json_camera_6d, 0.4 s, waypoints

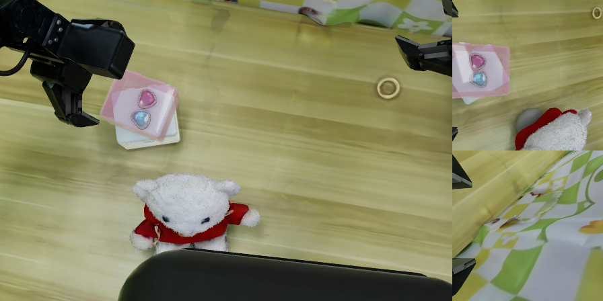R 261 -167 713, -50 -46 74, 75 -65 11, 78. L -159 -89 756, 41 29 87, -36 92 -15, 106. Camera 920, 0 -15 -99
{"right": {"position": [0.261, -0.167, 0.713], "rotation": [-0.431, -0.610, -0.665, 0.754, -0.648, 0.106], "gripper": 0.078}, "left": {"position": [-0.159, -0.089, 0.756], "rotation": [0.842, 0.249, -0.479, -0.357, 0.923, -0.146], "gripper": 0.106}}

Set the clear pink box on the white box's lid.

{"done": true}
